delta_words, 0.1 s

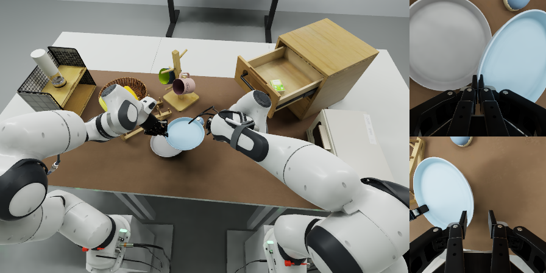R 34 817 537, -43 88 20, 79 48 -38, 34. L -182 873 575, 47 88 4, 88 -47 9, 4. Camera 998, 0 84 54, 100 0 0

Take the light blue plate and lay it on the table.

R open 1 L right 12 up 7 away 11 cw 1 tipright 1 close 4
